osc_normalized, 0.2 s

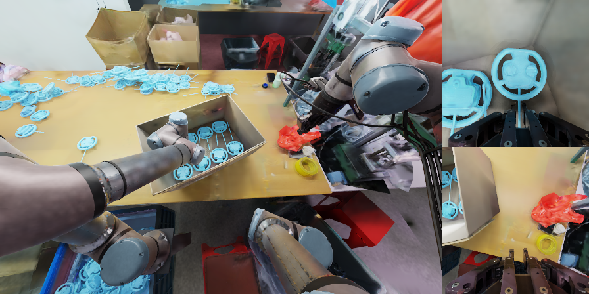R 380 -330 353, 0 0 -100, 24 -97 0, 20. L 426 205 23, -19 12 -98, -11 98 14, 13. Camera 75 18 755, 51 -5 -86, -5 -100 3

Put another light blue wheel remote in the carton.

[0.000, 0.000, 0.000, 0.000, 0.000, 0.000, 0.56, -0.019, -0.019, 0.127, 0.002, -0.007, 0.012, 0.32]
